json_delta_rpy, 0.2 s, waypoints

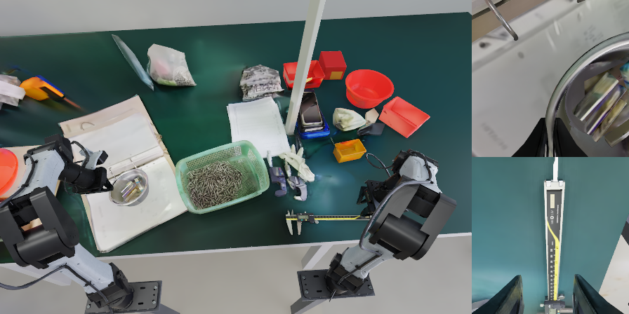R 200 -433 67, 1 26 -97, -100 5 0, 39. L 312 377 102, 17 -30 -94, -4 -96 29, 8. Camera -134 -27 882, 57 -2 -82, -6 -100 -2

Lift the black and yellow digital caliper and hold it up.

{"right": {"position": {"x": -2.7, "y": 0.4, "z": -9.6}, "rotation": {"roll": 0.0, "pitch": 0.0, "yaw": 0.3}, "grip": 0.41}, "left": {"position": {"x": -0.2, "y": 0.1, "z": -0.2}, "grip": 0.00}}
